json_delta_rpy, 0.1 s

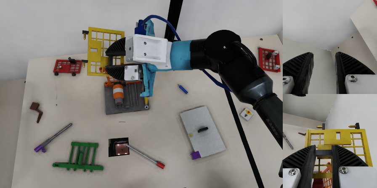R 392 15 294, 30 87 -40, 91 -14 39, 24. L 361 401 231, 82 26 -51, -24 -66 -72, 31. Camera 119 -21 686, 41 -5 -91, -13 -99 0

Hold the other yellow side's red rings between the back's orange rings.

{"right": {"position": {"x": -0.6, "y": -3.7, "z": 4.9}, "rotation": {"roll": 0.2, "pitch": -0.8, "yaw": 0.1}, "grip": 0.00}, "left": {"position": {"x": 8.6, "y": -0.3, "z": 10.0}, "rotation": {"roll": 3.4, "pitch": -1.8, "yaw": -1.4}, "grip": 0.37}}
